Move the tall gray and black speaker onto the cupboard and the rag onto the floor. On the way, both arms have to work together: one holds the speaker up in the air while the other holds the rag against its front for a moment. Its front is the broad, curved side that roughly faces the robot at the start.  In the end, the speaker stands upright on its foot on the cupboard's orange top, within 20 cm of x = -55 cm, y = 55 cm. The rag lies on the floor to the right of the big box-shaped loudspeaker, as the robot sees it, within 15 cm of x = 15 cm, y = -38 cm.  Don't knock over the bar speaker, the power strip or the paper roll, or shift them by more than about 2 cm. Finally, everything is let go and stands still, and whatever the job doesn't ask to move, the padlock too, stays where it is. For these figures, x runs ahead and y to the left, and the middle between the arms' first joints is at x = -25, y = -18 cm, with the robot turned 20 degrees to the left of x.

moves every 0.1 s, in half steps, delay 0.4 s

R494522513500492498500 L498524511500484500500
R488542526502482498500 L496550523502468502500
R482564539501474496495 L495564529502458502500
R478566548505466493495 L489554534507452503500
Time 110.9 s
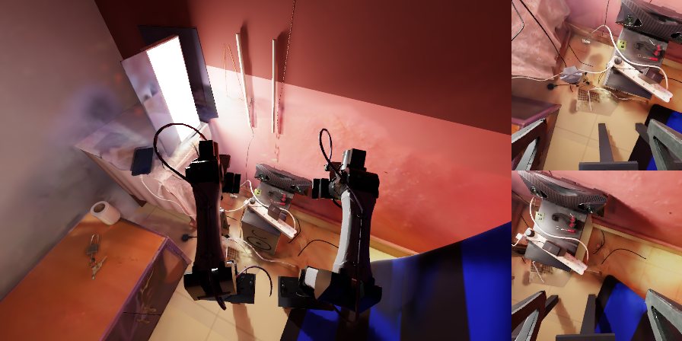C552 R569653344504589545600500492090 L473651349505589546600498493090

R478550548509468494500 L485528533513456504500
R479550554510466496500 L483528533513454504500
R477552557512464496500 L485536533513452504500
R476550553510466496500 L486536529511458502500
R472554551510464496494 L485540531509456503500
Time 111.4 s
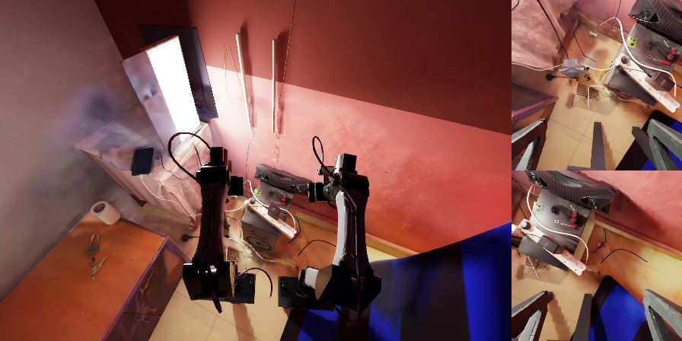C552 R567664348501591542600498502086 L473663352497591542600500508090

R473554555510464496494 L484544535509454503500
R474548549510466496500 L487542531507458503500
R472554551508466497500 L486548529505456503500
R470556554510464496500 L485546529507454505500
R471550547510466498500 L486542527507458505500
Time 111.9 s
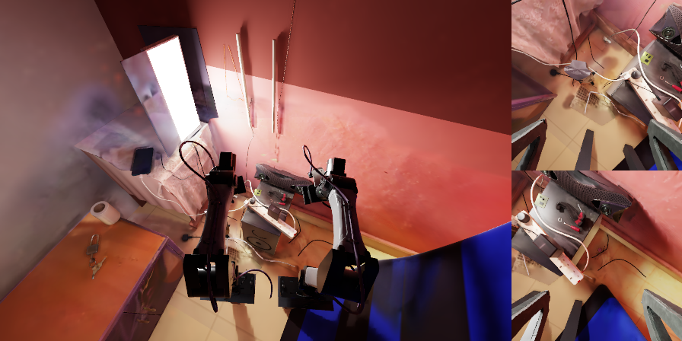C552 R564677356496590544597494522080 L472673357483589543594501534090

R471556547508464499494 L486548525507456505500
R472558551510462498494 L484548527507454505500
R471552547508466499500 L486544523505458503500
R469558546508464499500 L486548523505458505500
R467558548508462497500 L485550521505454505500
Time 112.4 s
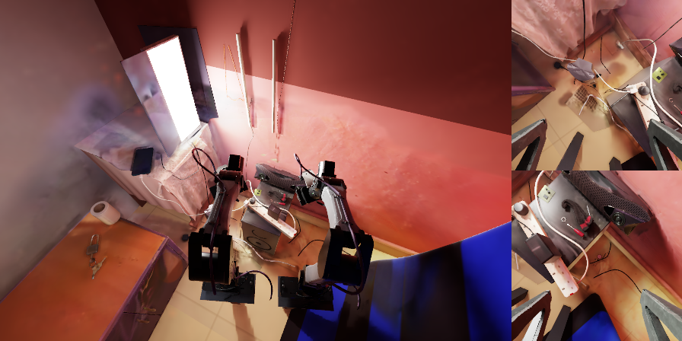C552 R561689363491590543592491537079 L472682361473588539585502553090

R471552543508466499500 L487544518505460505500
R468558542506464499493 L487550518503458506500
R467560544508464499493 L485546521505456507500
R468552542506466499500 L487540520505460507500
R467556544506464499500 L488538524507458507500
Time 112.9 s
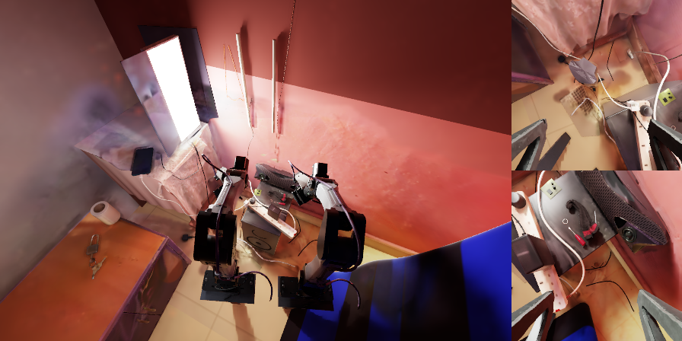C552 R558701372485589543583488554075 L471692366464587533570502571090

R468552552508462499500 L486536529509456507500
R470540554510466500500 L488532526507460507500
R469544556510464500494 L486544523505458507500
R466548554510462498494 L483552519506456509500
R470544550510466500500 L482546515504462510500
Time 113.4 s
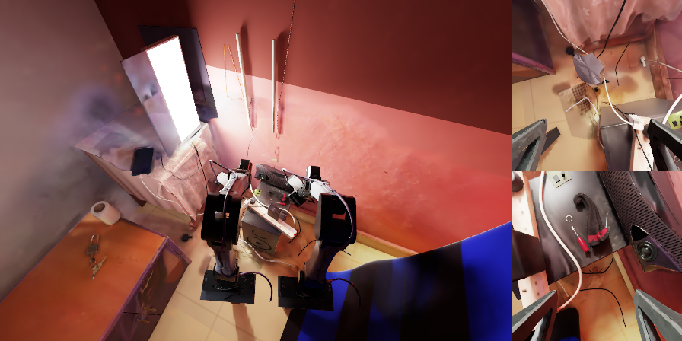C552 R554717378480590538571486569069 L469705370455587522550503587090

R467548546508464501500 L479556510502460510500
R467550546506464501500 L477562510502460510500
R467546548506466501500 L475560510502462510500
R473530531506474501500 L474570504500462510500
R478512512503482504500 L468568501502462512500
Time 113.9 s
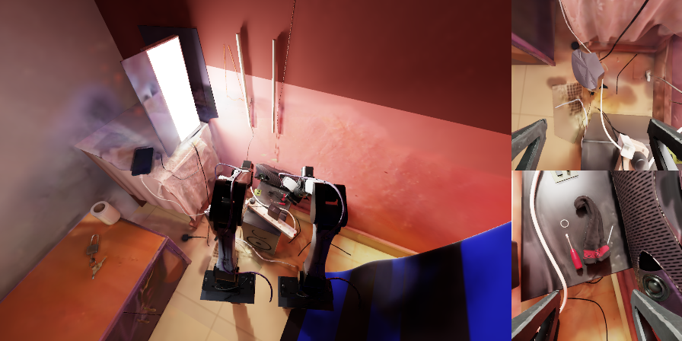C552 R551729386476590536556483581063 L468716375450585513529502596090

R483498505503488504500 L466566504502462512500
R483496507501492506500 L469546499500472510500
R485496505501492506500 L473536496500476510500
R485496505501494506500 L475528496498480511500
R486500500499494504500 L475530496498480511500
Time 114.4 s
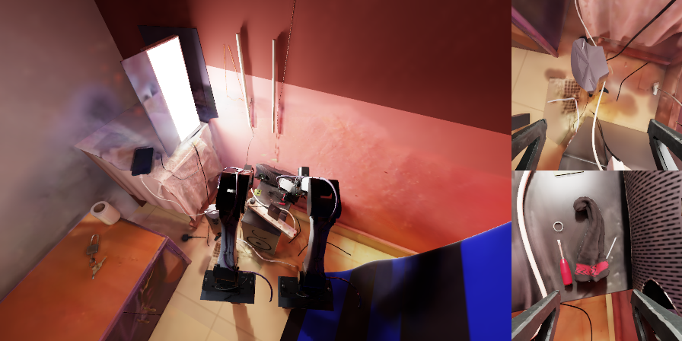C552 R549735391473590535546480587063 L466732377446584503508501600090

R489504498 L476532492495482509500
R493504495 L477526486493484509500
R499504494 L478520487493488509500
R501502494 L480516489493488509500
R501502496 L480516487491490510500
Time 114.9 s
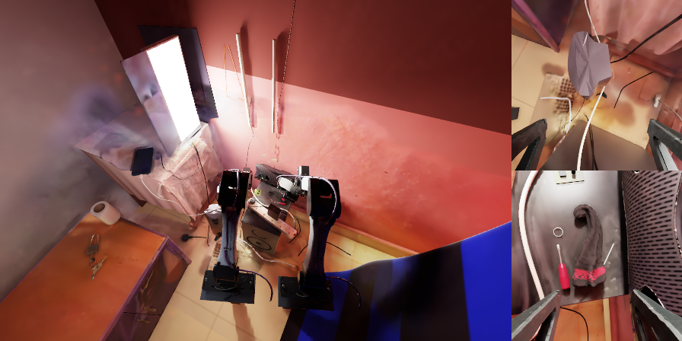C552 R547734393471589536544479587063 L465739379445583499497499600090

L479518485491490510500
L479516481489490508500
L481510481489492508500
L481504481489494508500
L484500478489496508500
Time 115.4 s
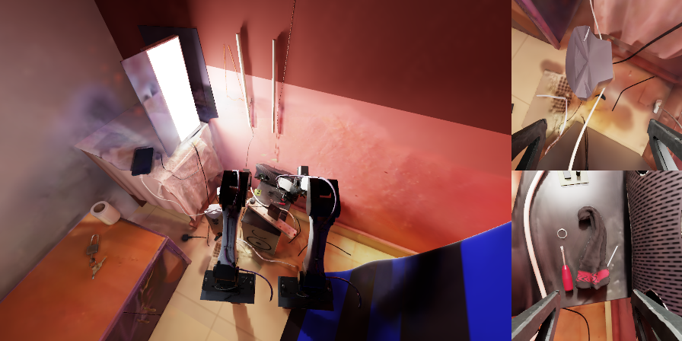C552 R546735392470589534543481588063 L464743380444583497490498599090

L484500476489498508500
L484500476487498508500
L484500476487498508500
L486502478489498506500
L489502484491498506500
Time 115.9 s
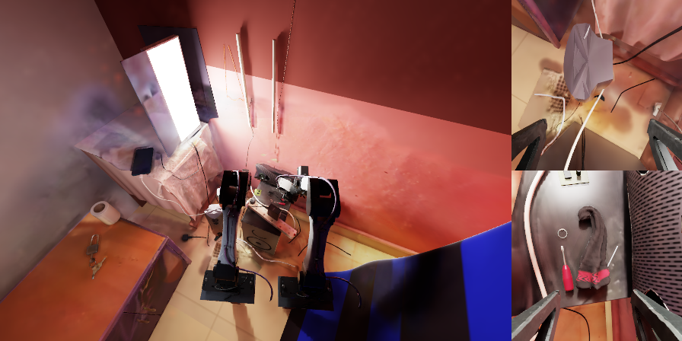C552 R546735392470589534543481588063 L463745381444583496488497599090

L494498491
hold
hold
hold
hold
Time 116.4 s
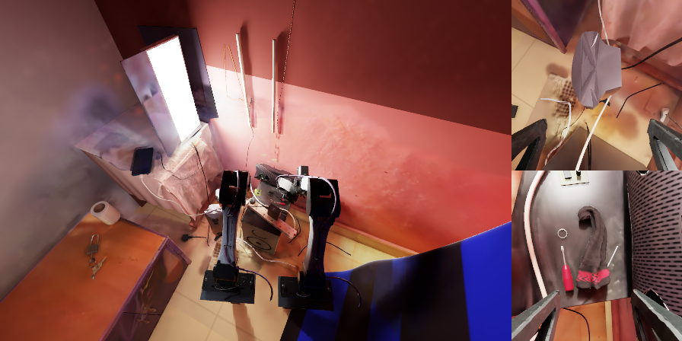C552 R546735392470589534543481588063 L461745378442581492487501599090

L503500504
hold
hold
hold
hold
hold
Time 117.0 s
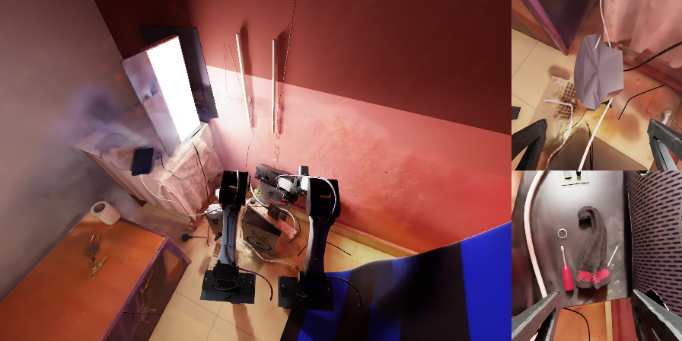C552 R546735392470589534543481588063 L461744378441580491487502599090

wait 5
R487526510 L479520495500498498500
R475550522500504500500 L460538490500496498500
R475550522 L460538490
R472550527 L453550485
R478542536506504501500 L456556491
R486524539508504501500 L469546495
R489520530506504501500 L467546495
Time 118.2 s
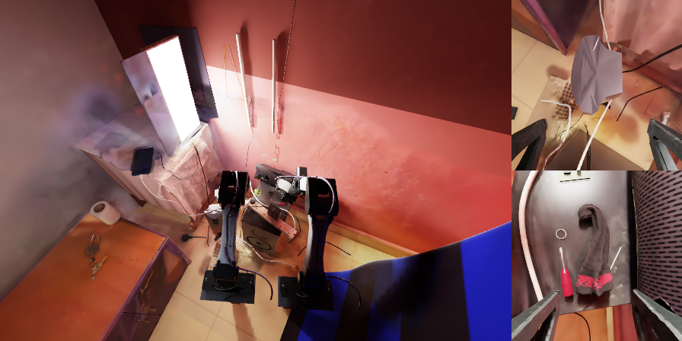C552 R544742393470590532543483589063 L457748377442580489484502599090

R489512522506502501500 L471542497
R490508524506502501500 L469540499
R491506518 L475534496
R490508516 L477528496
R490508516 L481524497
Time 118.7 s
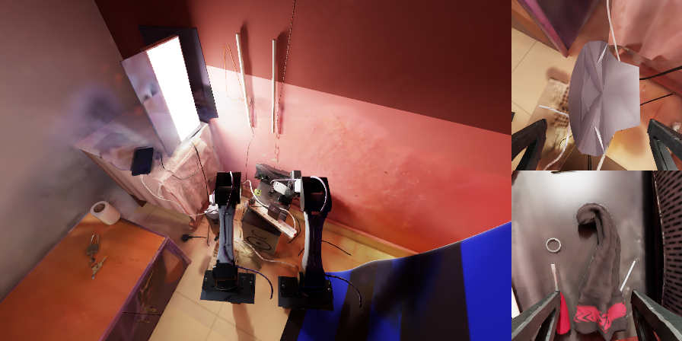C552 R542749396470590533543482588063 L451755375442581488484502599090

R490508516 L481522495
R492508513 L483522493
R494502511 L483520493
R493502509 L483518493
R495502507 L483518493
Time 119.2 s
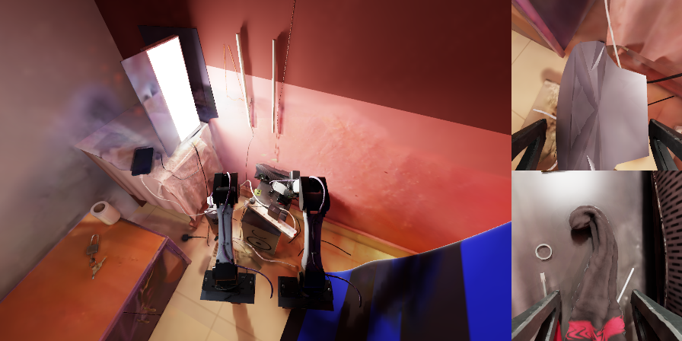C552 R541751397470589534543481588063 L448761376443581490484502599090

R495502507 L483516493
R495502505 L487512494
R495502505 L491508493
R494502503 L493506495
R496502503 L493504495
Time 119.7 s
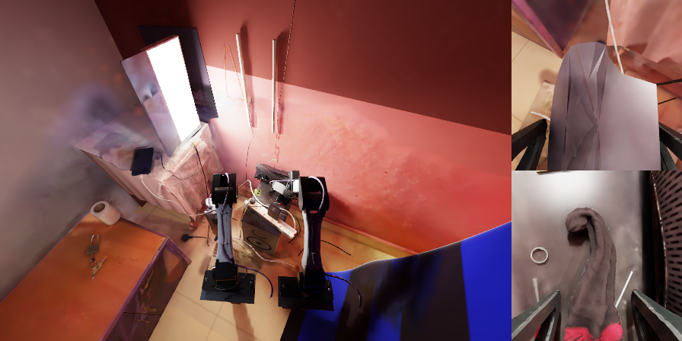C552 R540752398470589534544481588063 L445764375443581490484502599090

L493504493
L493504493
L493504493
L495502497
hold
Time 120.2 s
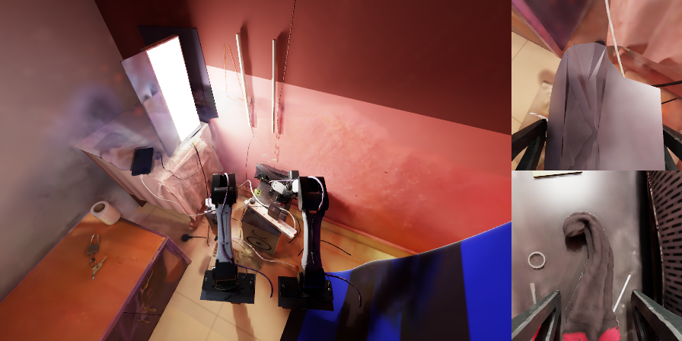C552 R540752399470589535544480587063 L445765375443581490485501599090

hold
hold
hold
R500502498500500498495 L502500498500498500460
R500502498500500498495 L502500498500498500460
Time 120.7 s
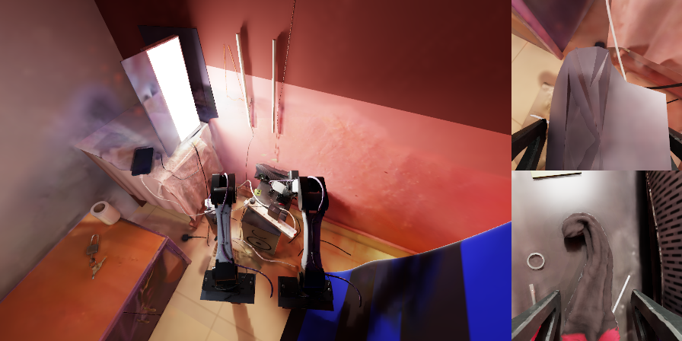C552 R540752399470589535544480587063 L444765375442581490485502599090

R502502498500500498492 L500500500500498500460
R502500498500500500492 L500500500500500500460
R502500498500500500492 L500500500500500500460
R502500498500500500492
R502500498500500500492
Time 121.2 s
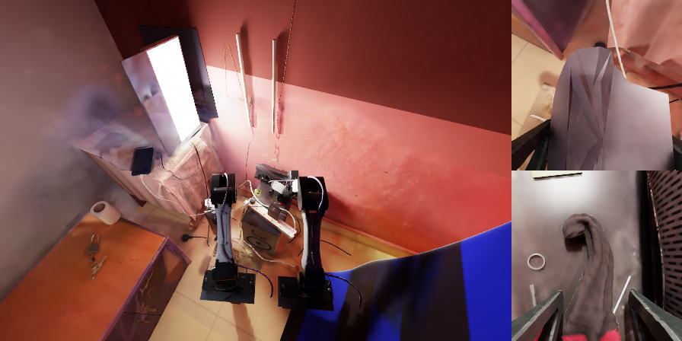C552 R540752399470589535544480587058 L444765374442581490485502599076

R502500498500500500492
R500498500500500500492
R500498500500500500492
R500498498500500500492
R500498498500500500492
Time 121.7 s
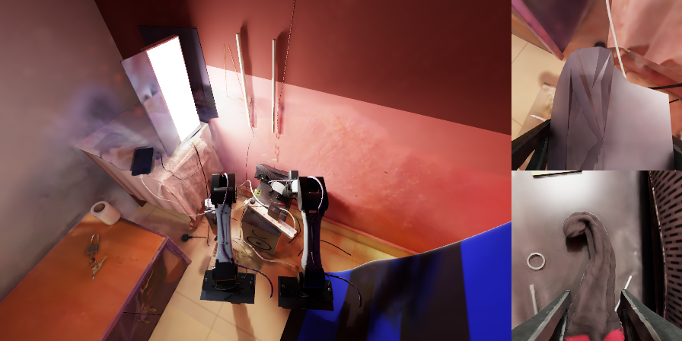C552 R540752399471589535544480587043 L444765374442581490485502599076

R500498498500500500492
R500498500500500500492
R500498498500500500495
R500498500500500500495
R500490498500500500506 L500486500
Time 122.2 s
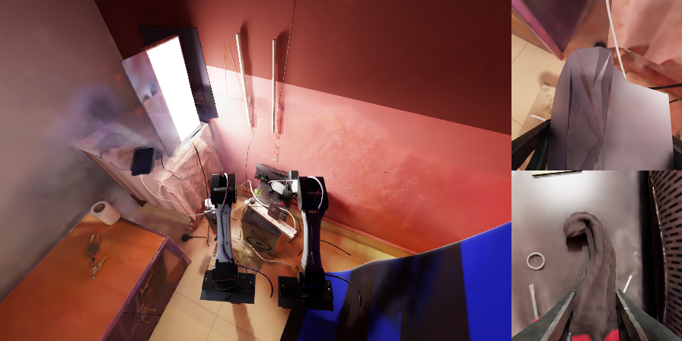C552 R540752399471589535544480587034 L444765374442581490485502599076

R499480496 L500472500
R499460492 L501446496
R498438488 L501418492
R496416487 L500388488
R495396495 L495362497
R491382497506500501500 L490344500509500505490
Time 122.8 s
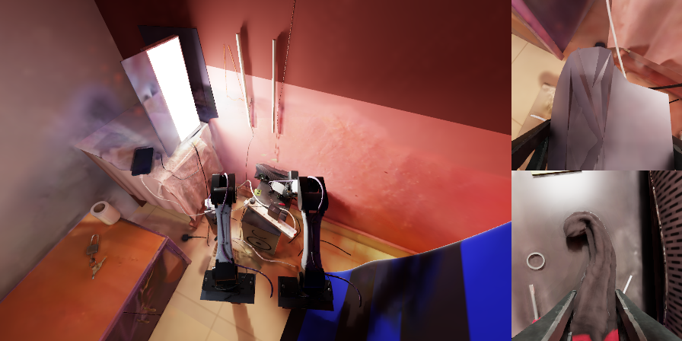C552 R540752399471589535544480587033 L444765374442581490485502599076

R488380490 L487340496513500506490
R487384480 L487342482511502506490
R486386474 L487348468507502505490
R487388472 L489346467503506506490
R487388472 L488344474503510506490
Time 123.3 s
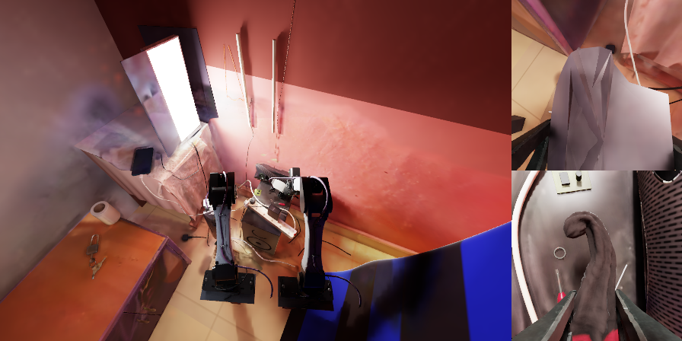C552 R539738395471589534544480588033 L445750368444582487484505599076

R487388470 L490336487503514506490
R487390468 L491332495505516505490
R490418475 L490370500503512506490
R494444487 L490408504503508506490
R497464496 L489440508505504505490
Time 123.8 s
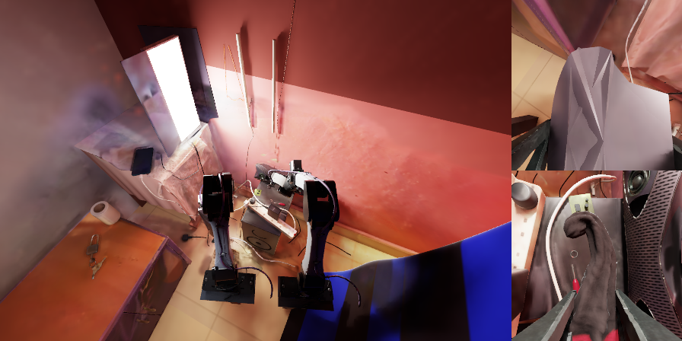C552 R537722391471589535544480588033 L444730362444582489486504599076

R498470502 L489450510505502507490
R497468507 L490450512509502507490
R497468509506502501500 L490450516509502507490
R498468511506502501500 L490452516511502506490
R498470512508500501500 L491458518511502506490
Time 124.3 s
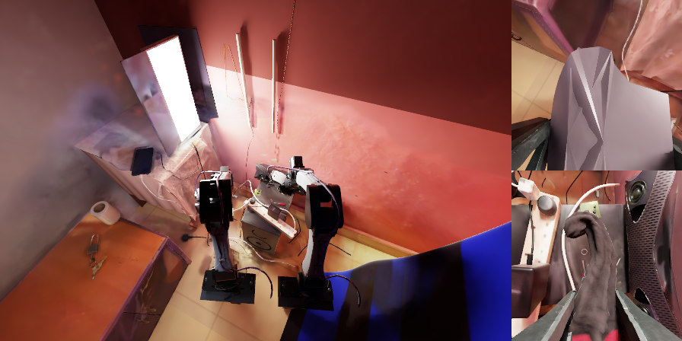C552 R536713387471590533544482588033 L444718360444582490491506599076

R498478511506500501500 L492472511509500507490
R499490506 L493490505503500506490
L494500499
L496504499
L498504500
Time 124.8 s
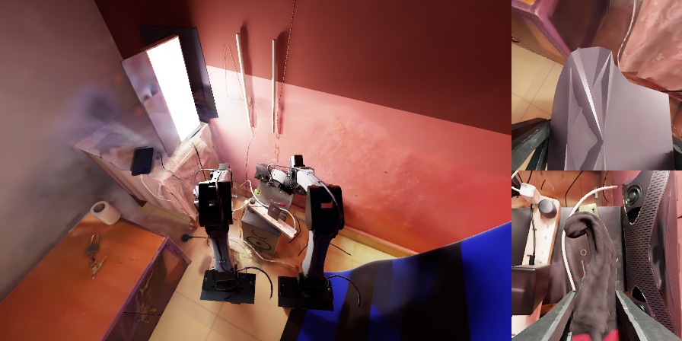C552 R536710387471589534544481588033 L444712361444582493492502600076

L498506500
L500506500
L500506500
L500506500
L500506500
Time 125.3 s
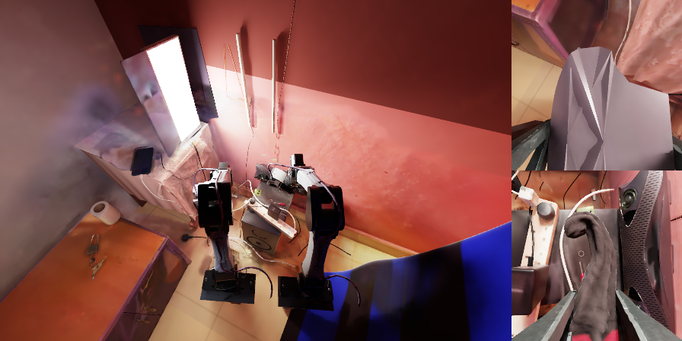C552 R536709388471589535545480587033 L443711362442581494492501600076

L500506500
L500506500
R488496478496500511500 L499484494
R478488455491502522500 L498464488
R464480429487502533500 L499438482
R457474412484504539500 L499412480
R461474423486504537500 L497406484
R455480424488504538500 L498398488504504501490
R448486421488506538500 L498400488502506500490
R448490421488506536500 L500406486498506500490
R440486431494506536500 L500406486498508498490
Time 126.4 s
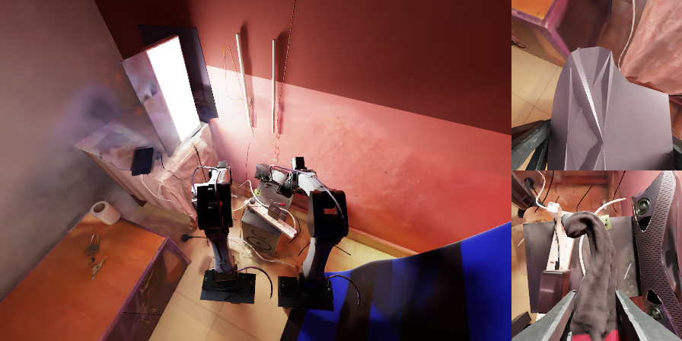C552 R531705378459585531548491587033 L443704360442581493491503600076

R433486438498508537500 L502406486498508498490
R431492436500510536500 L502406488500510498490
R429492439500510536500 L500406488500510498490
R428490445502512536500 L500410490502512498490
R429488449504512534500 L500412490500512498490
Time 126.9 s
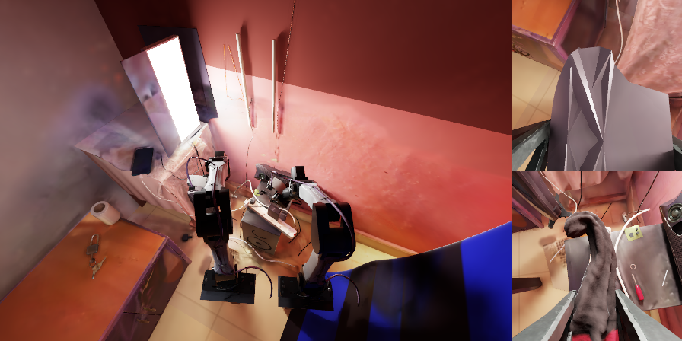C552 R523704365446579528552505586033 L442690360441581495494502600076

R429488451506514534500 L503416491500514498490
R431486453506514536500 L503416493502516498490
R434486454506516536500 L503420493502516498490
R434484456506516534500 L501420494502516498490
R435482460508518533500 L503420495504516497490
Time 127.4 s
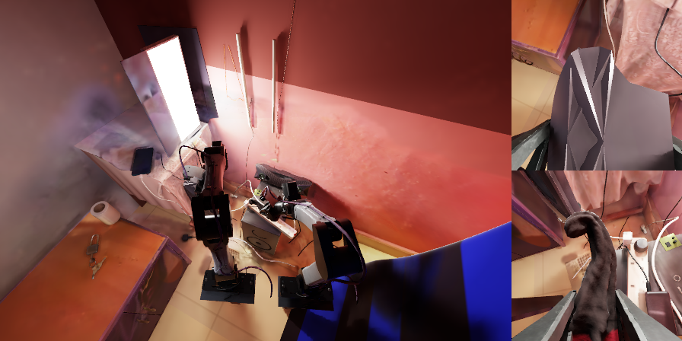C552 R508705349433568529554518582033 L441674361441581498501502600076

R438482466508520533500 L504422497503516495490
R435484476508522533500 L505446495503512495490
R432482483510524535500 L507470495501510496490
R436482492509524533500 L510492496499506494490
R434486503508524533500 L510496496501504494490
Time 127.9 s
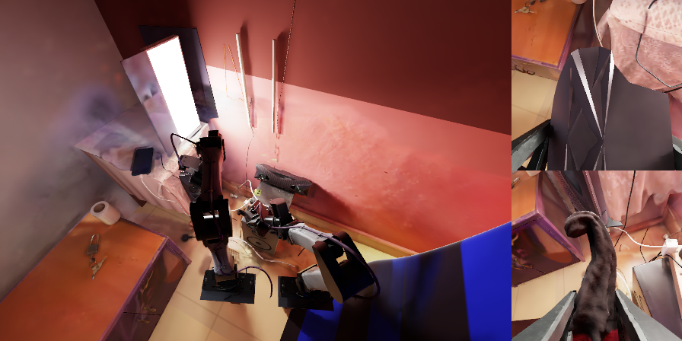C552 R494706334424557530553529580033 L440661362440580504509502600076

R429484512510524535500 L508494501503504493490
R438480516509520533500 L509494505505504495490
R433476523512520535500 L509494505507502495490
R424466533514518538500 L507492505507502495490
R433464533514516534500 L505492503508500497490
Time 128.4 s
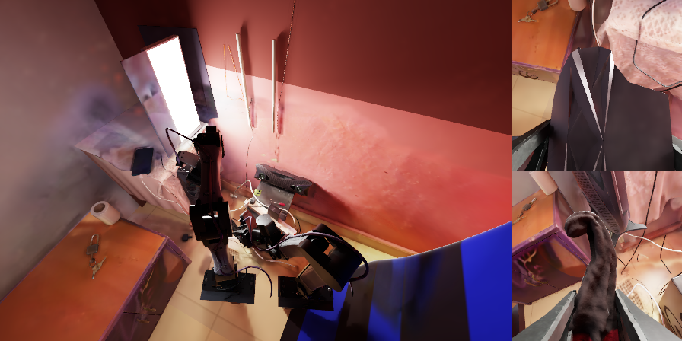C552 R479709327419547534553537576033 L440658361440580503512505599076

R433468533511514533500 L504490501506500499490
R431470534511514533500 L502490500
R444478528509512527500 L500490500
R452486530508510521500 L500494500
R461484535507510517500
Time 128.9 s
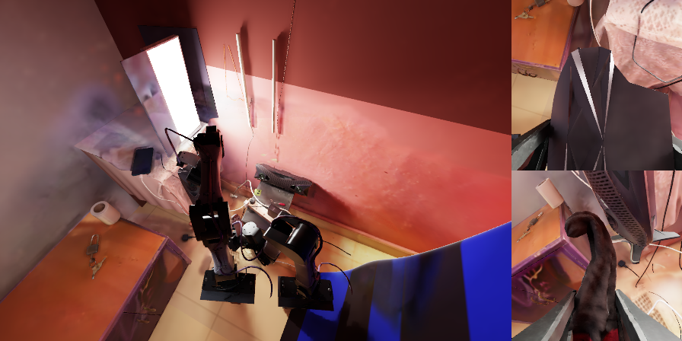C552 R465712327415537538552544574033 L441658361442582504513504599076

R469486533506510513500
R474492529506508509500
R482500525505506505500
R482506527505506503500
R489508522502506502500
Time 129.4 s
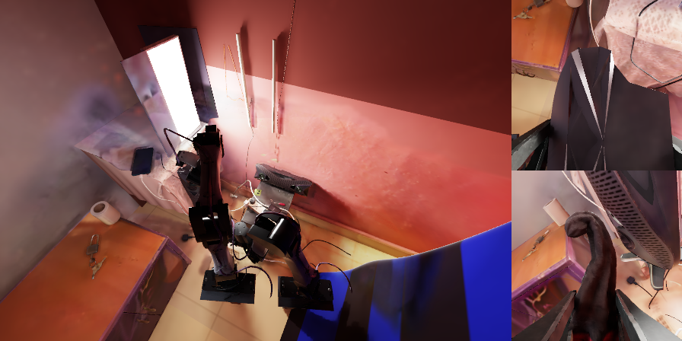C552 R453712332413528540549548573033 L441657361442581506513502599076

R500512522
R506512523
R506514525
R508514521
R510512525
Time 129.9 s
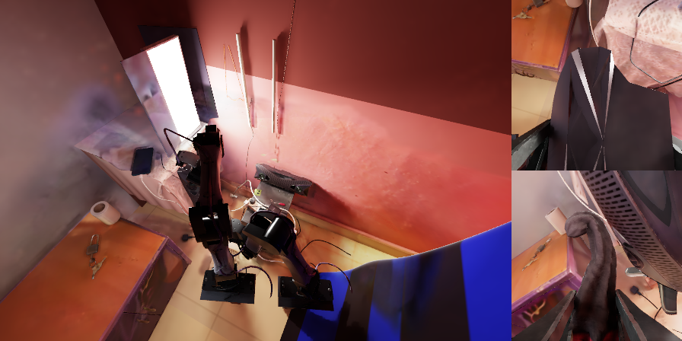C552 R448710336412524541548548574033 L441657361442581506513502599076

R512512522
R510510523
R511510518
R511510514
R512512510 L499502496
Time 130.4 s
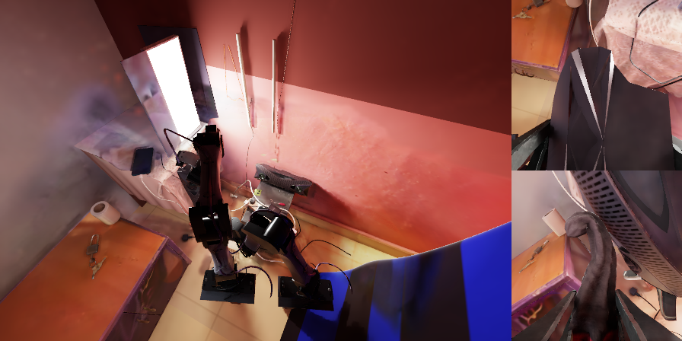C552 R447711338413525542549548573033 L441657361442581506513502599076

R510510511 L499502496
R510510511 L499502496
R510510511
R510506511
R508500509
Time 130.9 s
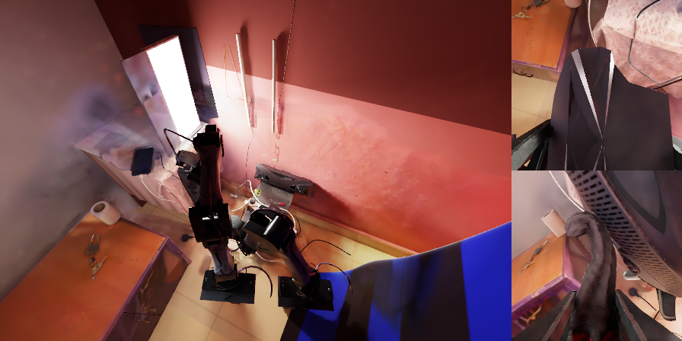C552 R447711339412525542548549573033 L441657362442581507513501599076

R505494507505502503500
R505494505
R505494505
R503494504
R502496502 L499502496
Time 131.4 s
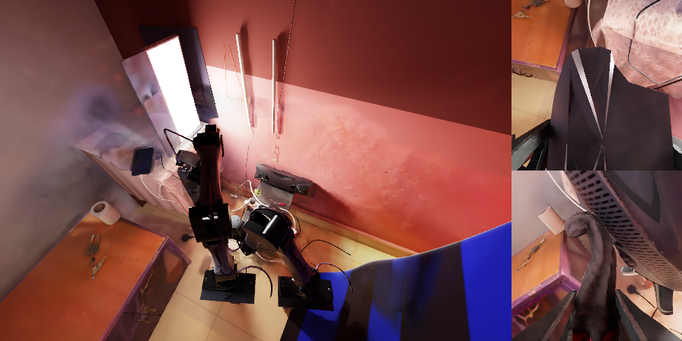C552 R448713340413526541549549572033 L441657362442581507512500599076

L501502496
L499502496
L499502496
L499502496
hold
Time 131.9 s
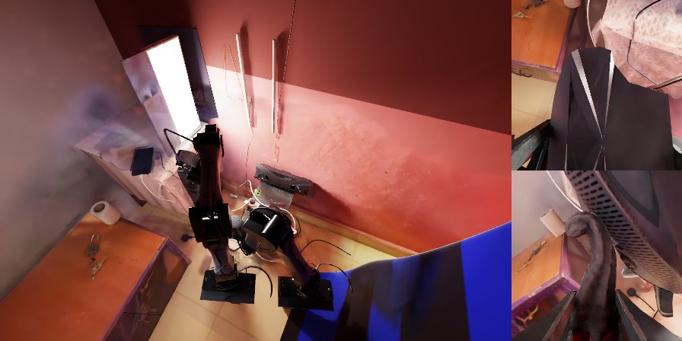C552 R448712340412524542548548573033 L441657362442581507512500599076

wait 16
R500500490 L500502500
R498500478 L500502502
R503498467 L497500507
R504492463 L494494511
R528476463 L487484520506502501490
R548460462503500506500 L480476528511504504490
R545450466503498508500 L477474530515504504490
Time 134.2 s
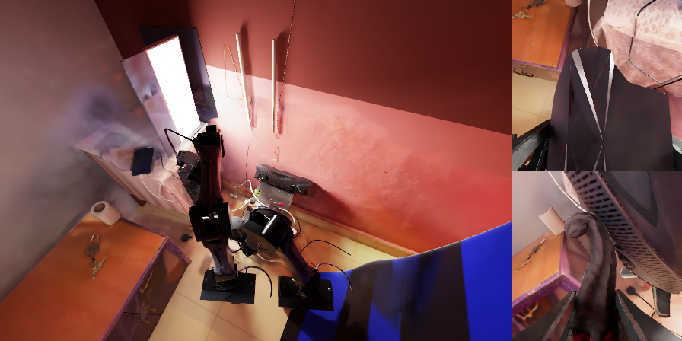C552 R448713338413526542549548573033 L441658361442581505513503599076

R548446484504502499500 L468468542519504505490
R553450501502506488500 L462462553521506507490
R549464502501504484500 L466464554523506506490
R554484507497506472500 L460452553526510508490
R562510508491506459500 L454440552526514508490
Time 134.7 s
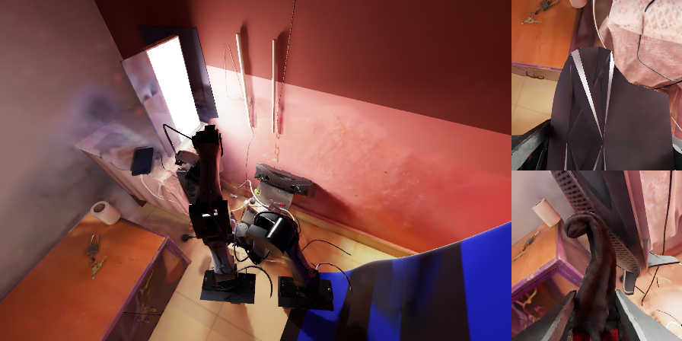C552 R459713333416530546555546570033 L439657360442582500516511598076

R555524501489504459500 L458442554526512508490
R561522502486506462500 L458438552526514508490
R565530503481506461500 L462438551526516508490
R570524509482506462500 L459438549525516506490
R571510513483506468500 L455438544525516506490
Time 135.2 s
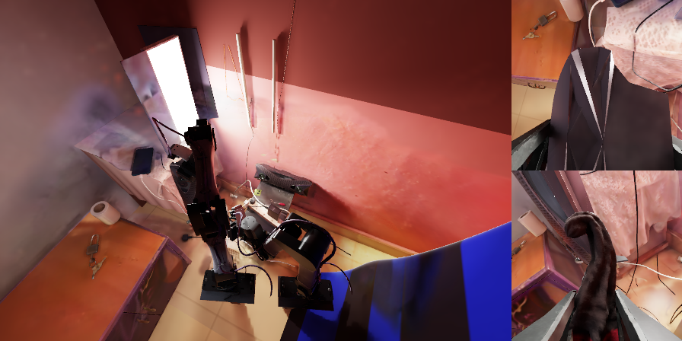C552 R472703339427538556568538563033 L432650362440580504522511597076

R567504513481506471500 L454438542527516506490
R567504515479506473500 L452440542527516506490
R545502505483500481500 L465452544527514504490
R545504505483500481500 L460454541529512503490
R549502504481500481500 L455458534531510503490
